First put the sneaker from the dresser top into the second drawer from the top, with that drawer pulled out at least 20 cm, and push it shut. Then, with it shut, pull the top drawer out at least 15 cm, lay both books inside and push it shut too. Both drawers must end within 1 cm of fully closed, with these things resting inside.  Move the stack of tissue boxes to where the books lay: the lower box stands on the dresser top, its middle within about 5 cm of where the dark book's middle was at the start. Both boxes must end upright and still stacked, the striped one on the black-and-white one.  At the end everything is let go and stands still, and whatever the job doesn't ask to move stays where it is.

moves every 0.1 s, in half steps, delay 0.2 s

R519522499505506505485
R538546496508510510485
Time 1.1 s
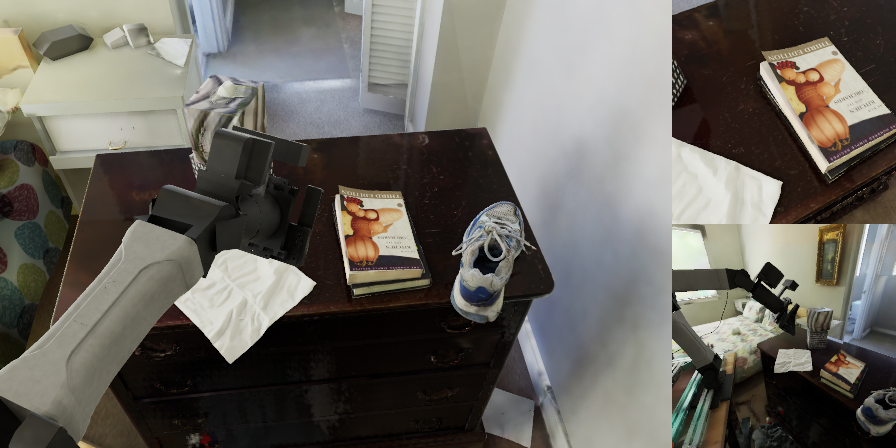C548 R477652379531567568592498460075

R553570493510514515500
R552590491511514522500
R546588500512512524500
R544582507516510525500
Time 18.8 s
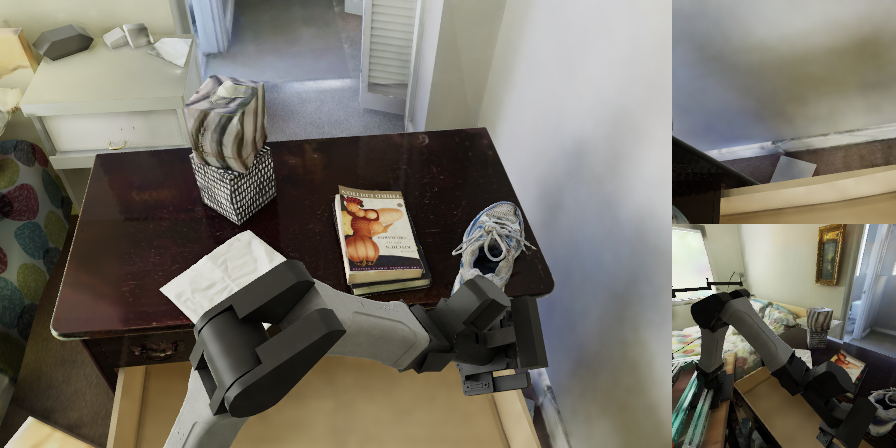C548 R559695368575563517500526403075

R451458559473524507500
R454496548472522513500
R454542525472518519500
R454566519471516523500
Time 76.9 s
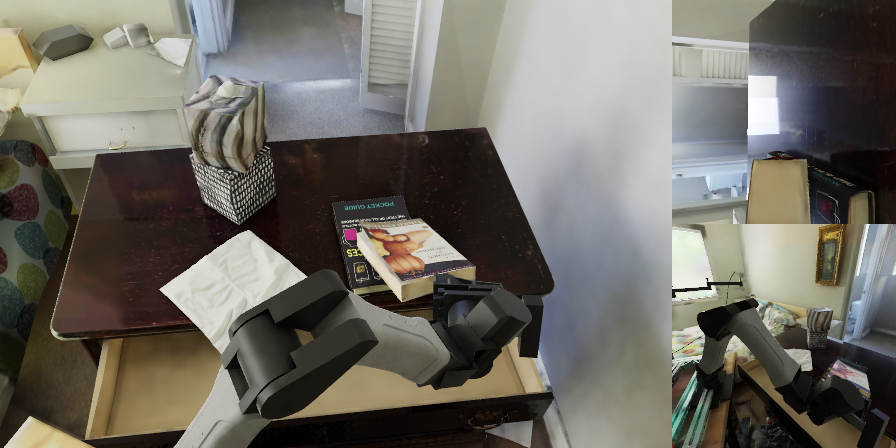C548 R538687385522537590505592461025

R509422418510528478490
R508424417510528478490
R506424421510526478490
R506426417511526476490
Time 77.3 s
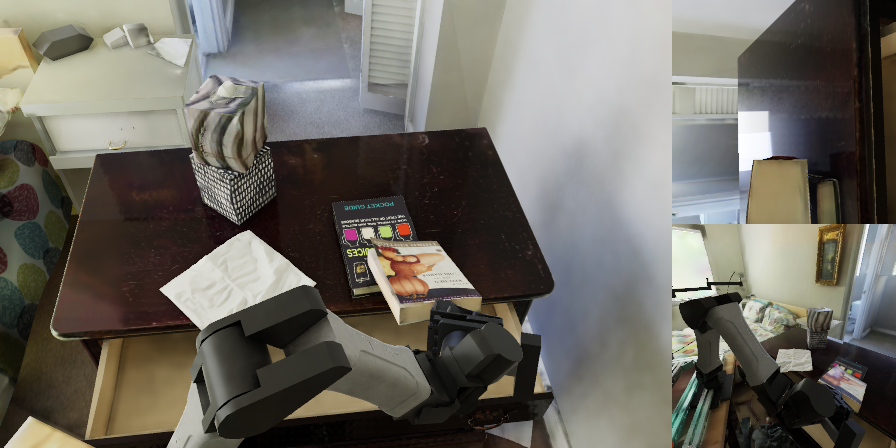C548 R537686373533538586501591459025

R506428417511526476490
R504430422511524476490
R508442423507522475490
R512454424503520474490
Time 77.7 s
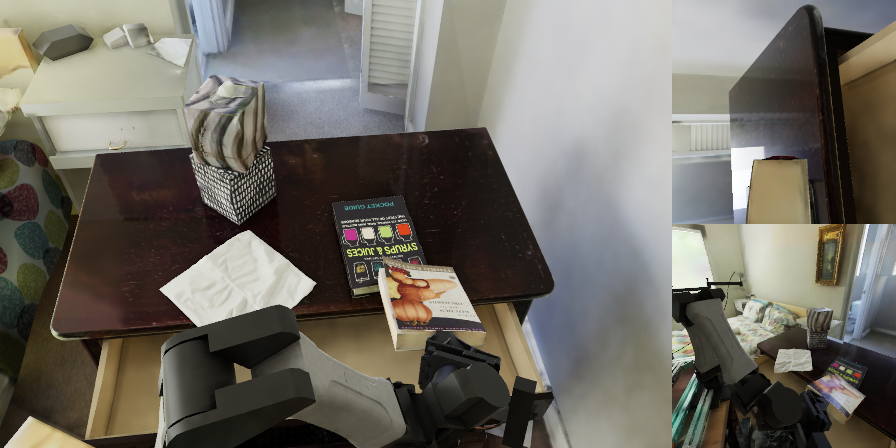C548 R536686357546540580494591458025

R512456439503514474490
R514470454499508473490
R516476469498504470490
R516482477496500470490
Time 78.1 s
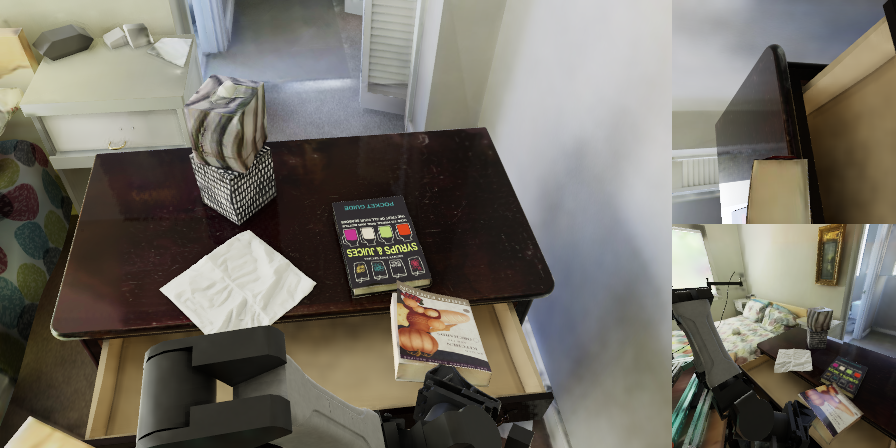C548 R537689348552542574489590457025

R515480483499498473490
R516488486498498477490
R516494488499498481490
R515496490499498481490
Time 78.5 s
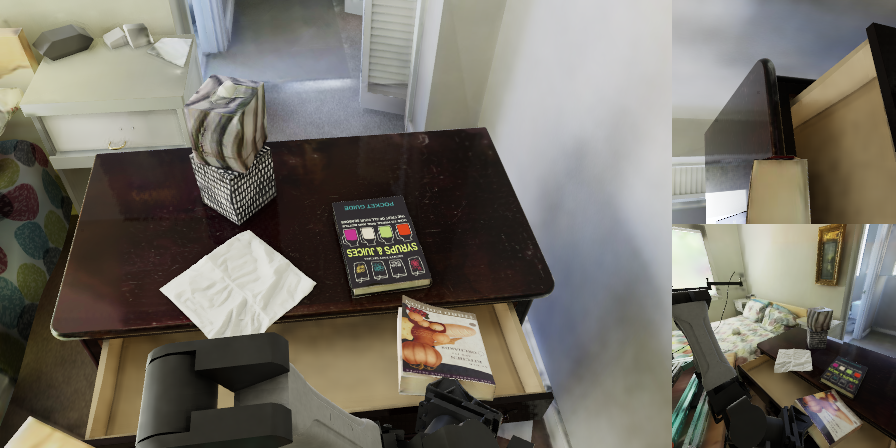C548 R538691345555542572494588453025

R517490490501498482490
R519484491501498480490
R519480493501500480490
R520478493501498480490
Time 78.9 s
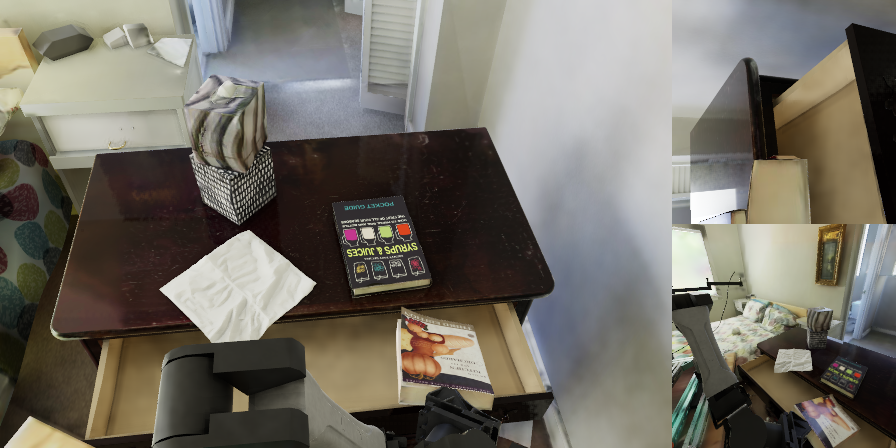C548 R538696343554545571493587451025

R520478493501498480490
R518476494503498480490
R520470495503498480490
R519464497506498479490
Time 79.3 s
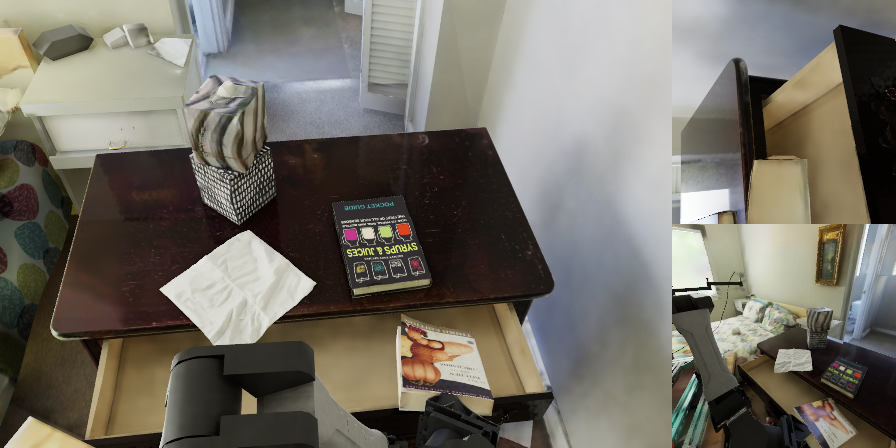C548 R538699343554546571493586449025

R519460499506500479490
R519460499505500481490
R519462499505500481490
R515464500505498483490
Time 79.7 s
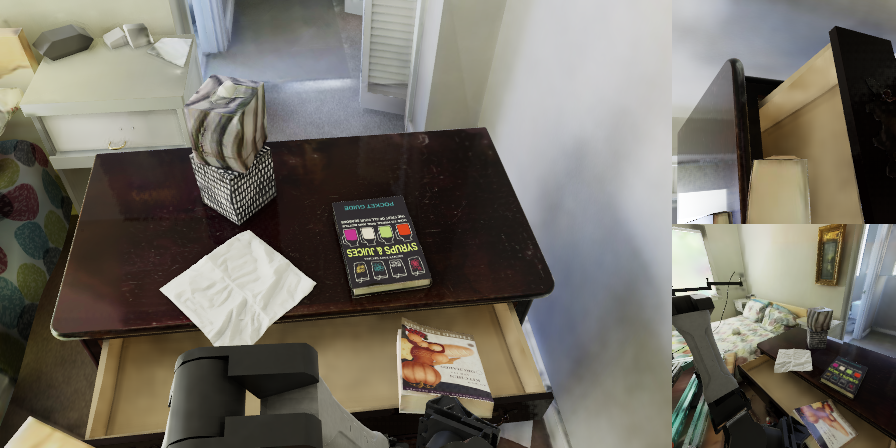C548 R539698342555545570495586449025

R512468501506498485490
R507472504505498489490
R503476505504498493490
R497482505505496497490
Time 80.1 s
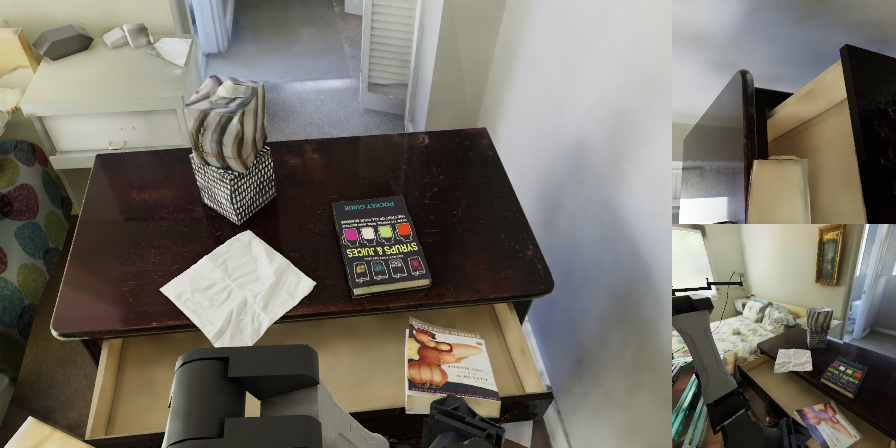C548 R541696341558542570499586449025

R495486505
R495488503
R498490501
R500492500
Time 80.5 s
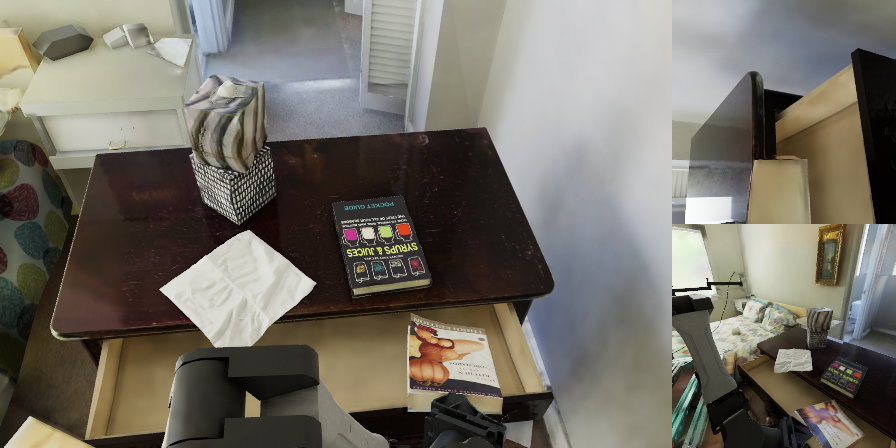C548 R541695342557540572501587451025

hold
hold
hold
hold
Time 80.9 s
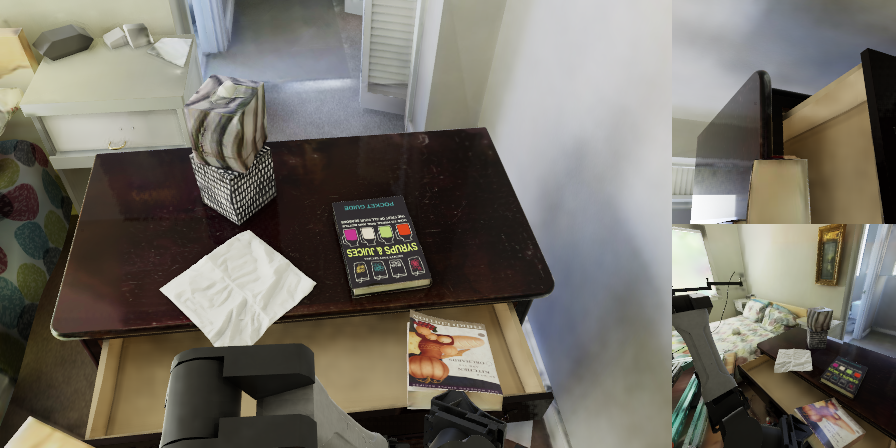C548 R541694342557539572501587451025

R501530504498498506490
R502556509497494510490
R502580515496490514490
R503602519496486515490
R501602527496486514490
R500590539498486508490
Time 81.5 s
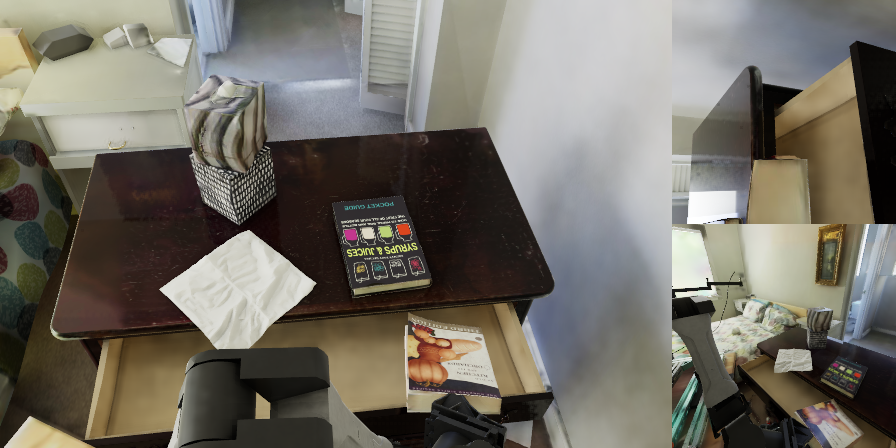C548 R541703343553543573496587451025

R497568557499486502490
R498552570502488499490
R501534552502494499490
R506530547
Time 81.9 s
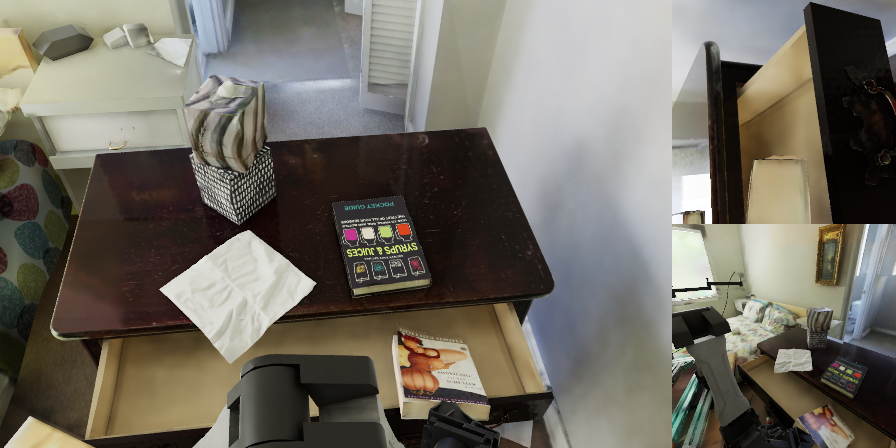C548 R539712349547545576496587451025

R510532542502502501490
R510538540
R508540531
R505538526499506504490
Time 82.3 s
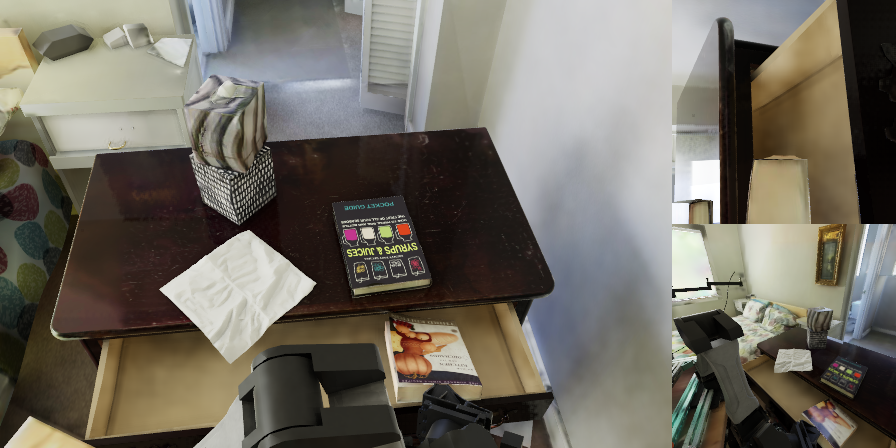C548 R539712356546541579499589454025

R508536523499506502490
R510536523498508501490
R508538523497506503490
R508536523497506503490
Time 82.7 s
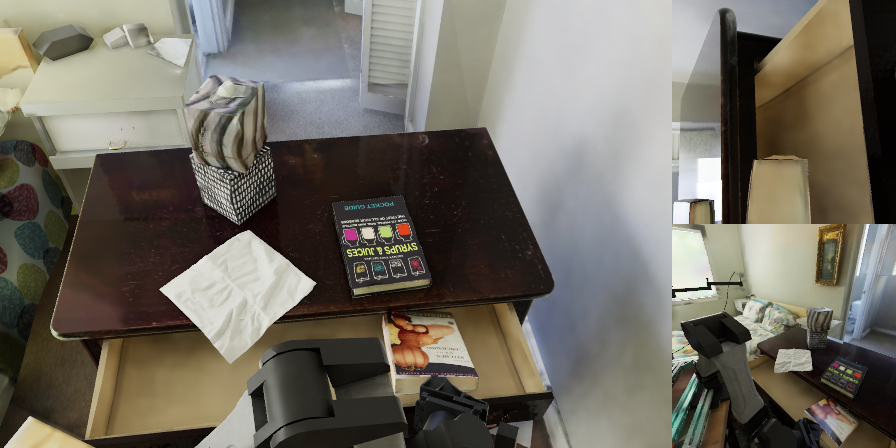C548 R538713359545540580499590456025

R508536523497506503490
R509538521495506503490
R510536515496506501490
R510534511496506501490
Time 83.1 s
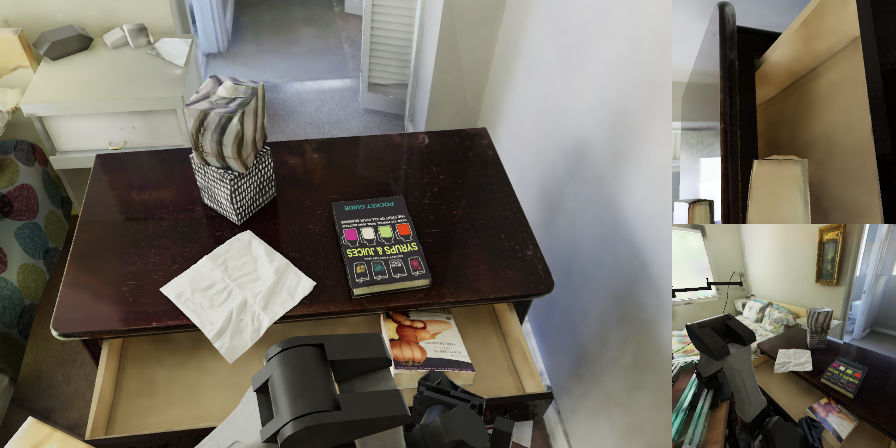C548 R538714362545540580498590456025

R511532505496506501490
R511530505495506503490
R509532504495506503490
R509532504495506503490
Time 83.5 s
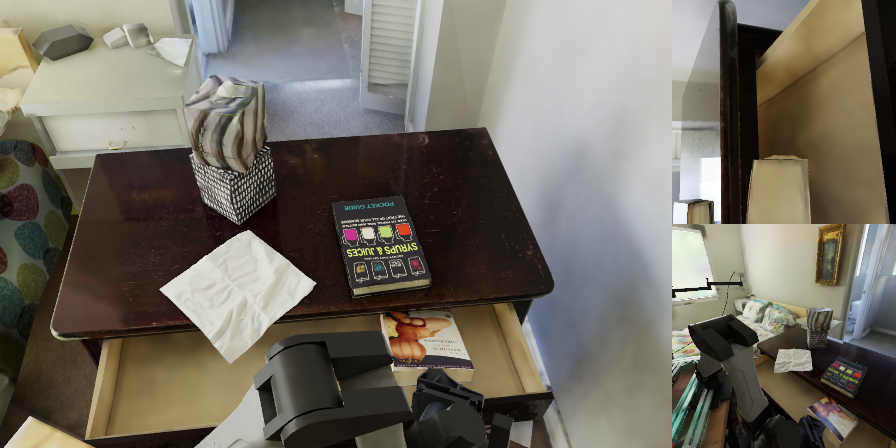C548 R538715363545540580499590456025

R507528504495506503490
R503518503
R504506501
R504498501
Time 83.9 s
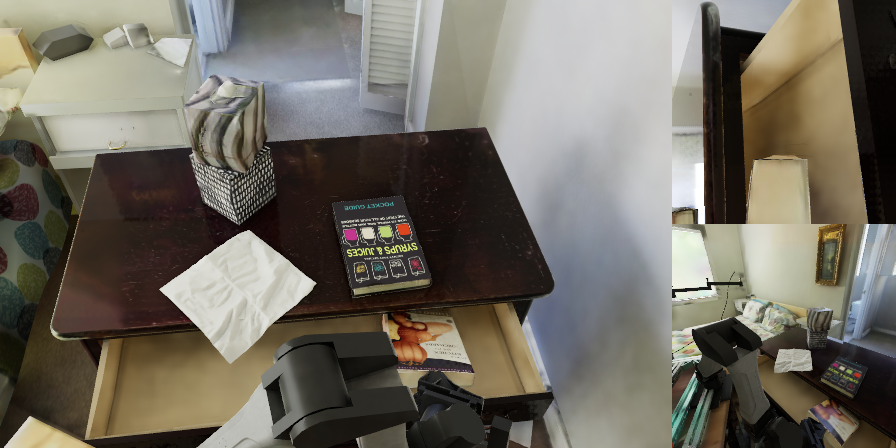C548 R538719363546542578496589454025

R504498499
hold
hold
R499498510491494512537
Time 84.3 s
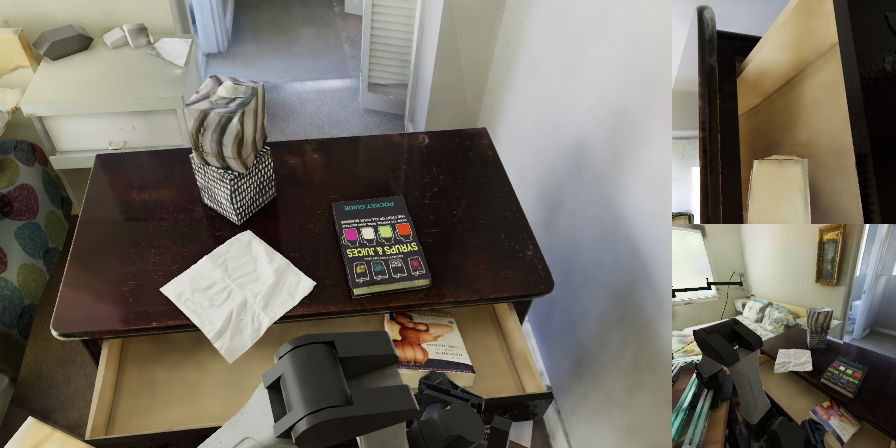C548 R539719363547542578496589454025

R501498521483488524537
R498498531474484536534
R480504530465480545512
R459520529459472545500
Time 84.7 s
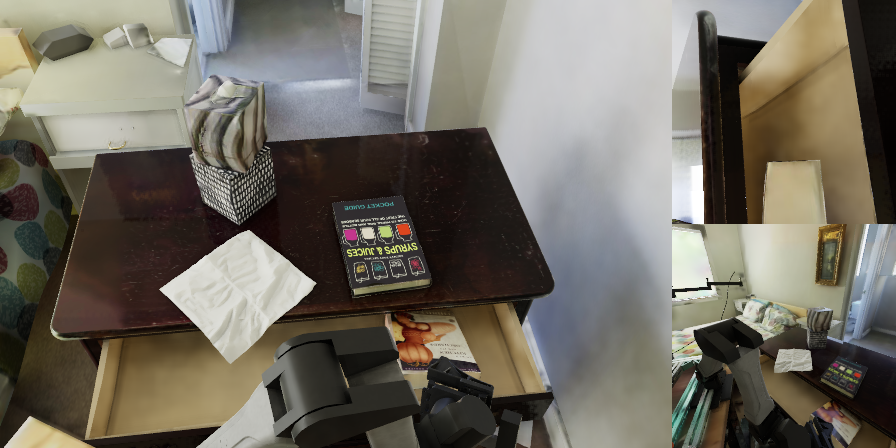C548 R545716368542547578493587451063

R448536525455466544500
R438554523455458536500
R428578520454454531500
R418608513454454531500
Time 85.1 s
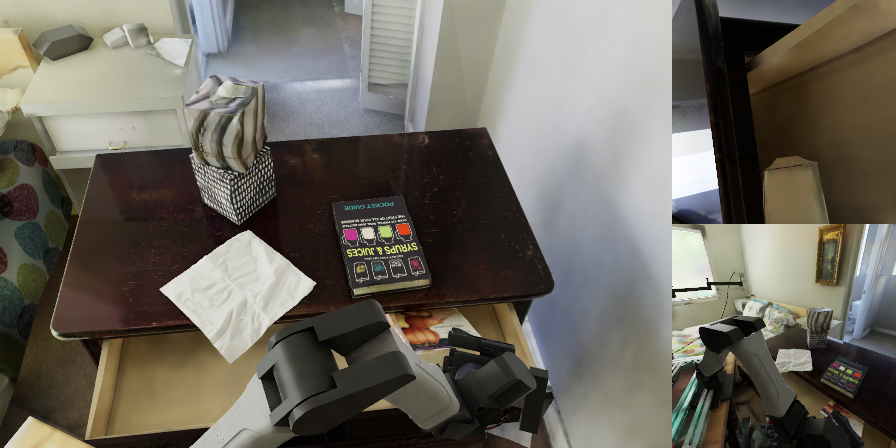C548 R548712376529557577494581442061

R409622509454454531500
R415618502461464529500
R426606499469474523500
R441594495476484519500
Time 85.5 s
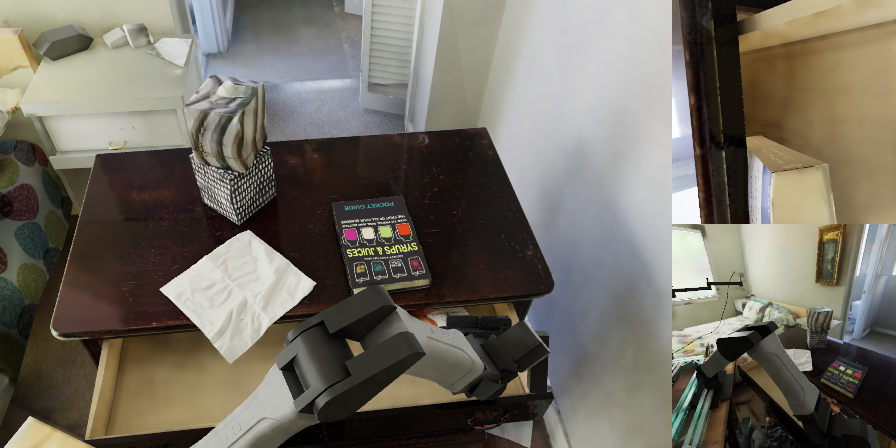C548 R544722384510568573502573432061

R454586494479490515500
R464556474472492511500
R469526452464494509500
R471472445471494509500
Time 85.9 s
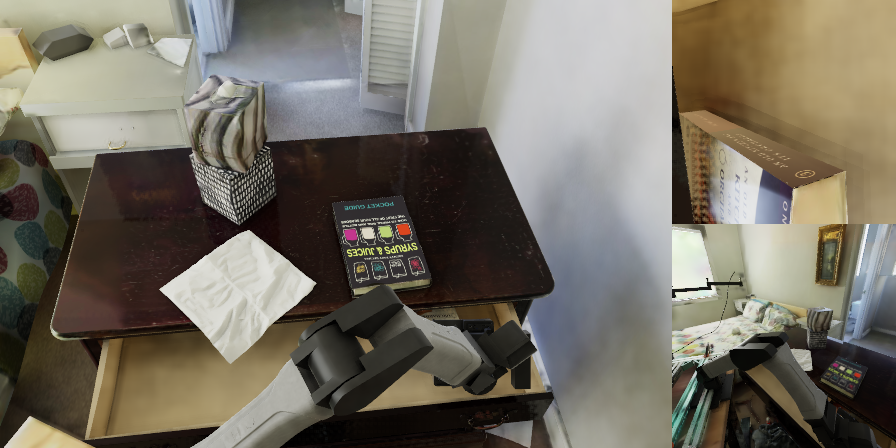C548 R540733386504573568502568427061

R472430443480494507500
R472388441490494506500
R476360442497492503500
R471402445495494505500
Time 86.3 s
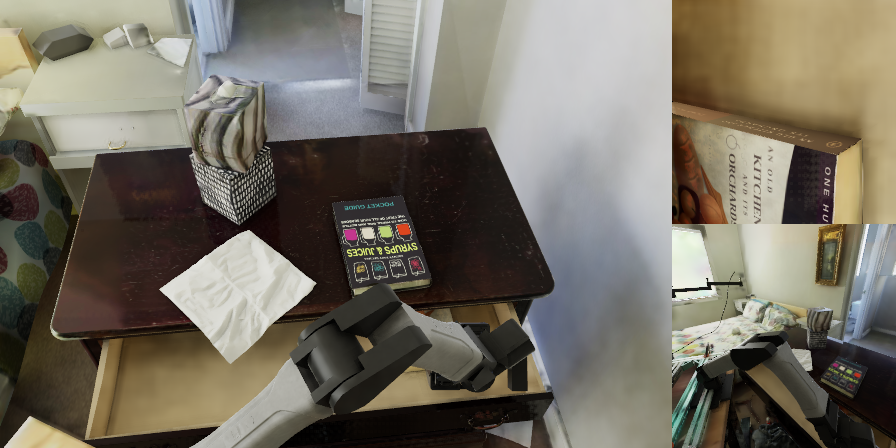C548 R540723383504576565503565424061

R458462449490492514500
R445512458487492519500
R438528461484492523500
R443526464486492521500
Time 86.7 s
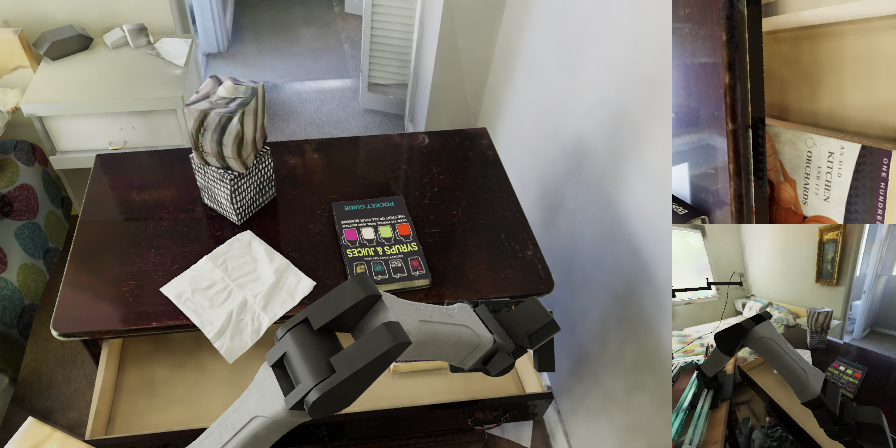C548 R543711381509573567505567426061

R445526465487492519500
R450522468487492517500
R459514477490494514500
R475504485493496511500
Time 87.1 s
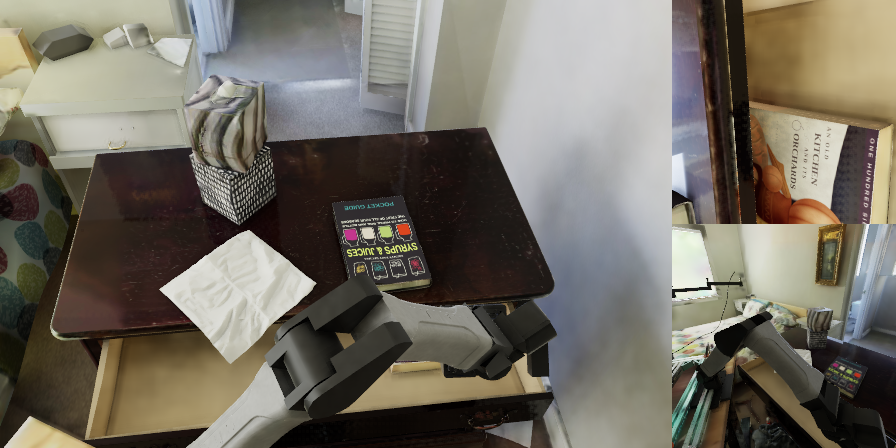C548 R539714379504576565504565424061

R486498490496498507500
R495494495
R502492499
R506492502
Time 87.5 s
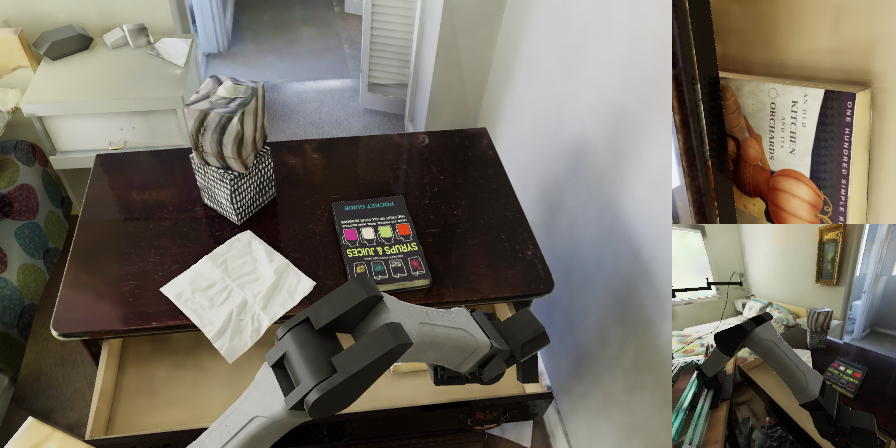C548 R535716376498578562502562422061

R510490503
R510490503
R510492503
R510492503
R509492504
R507492504
R507492504
R505494503
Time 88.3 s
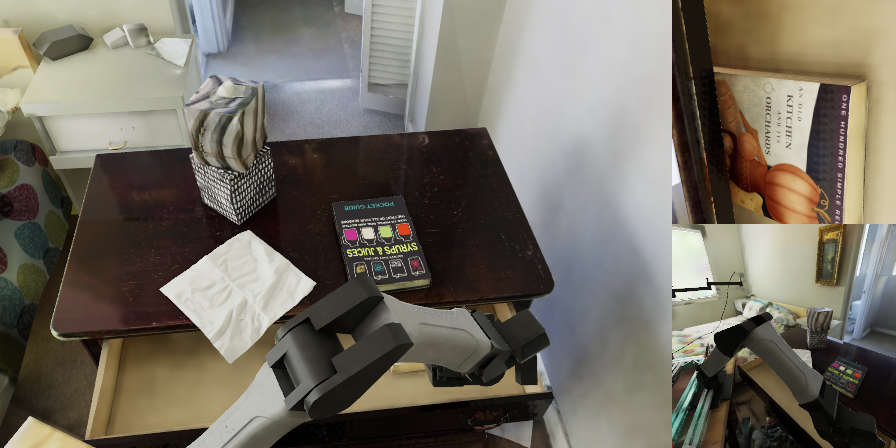C548 R535715376498578562502562422061

R505496503
R503498503
hold
hold
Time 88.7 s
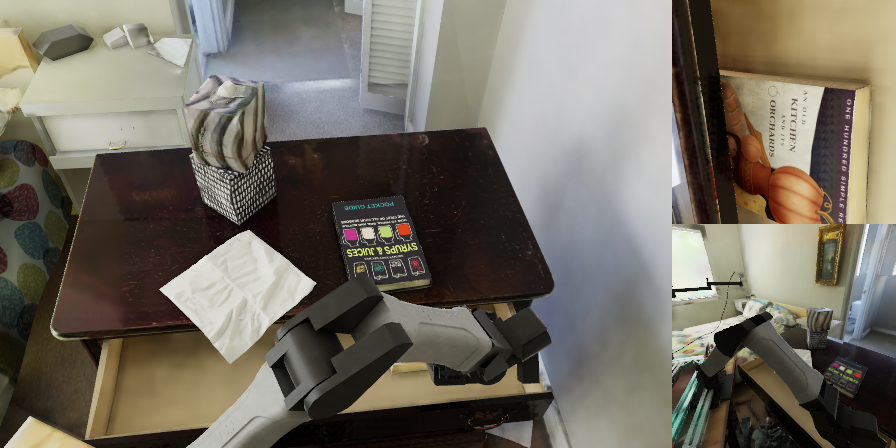C548 R535715376498578563503563422061

R484490506502490486460
R466482510501480473460
R451478512500472463464
R442484516499466458486
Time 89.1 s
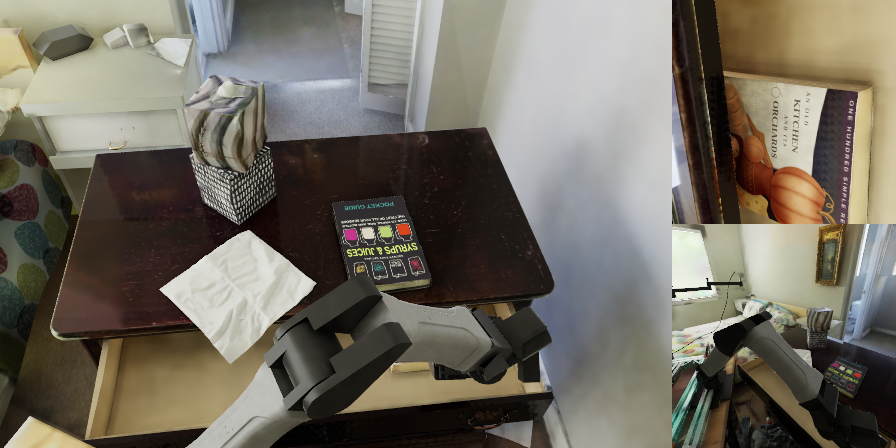C548 R534711376501577564509564423014

R442496518495464455506
R446508510493466455500
R450510508491468454500
R453508506492468452500
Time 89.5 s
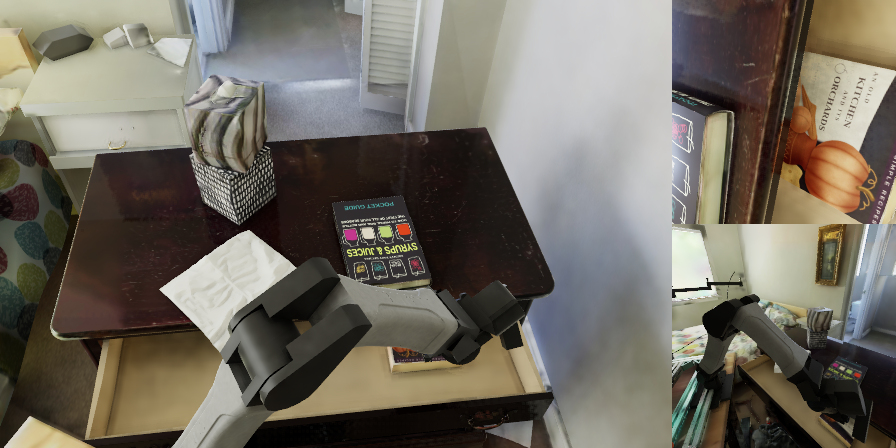C548 R524705380504574567535562430008

R453506512492468452500
R450504518492468450500
R448506525492468450500
R446508531492468452500
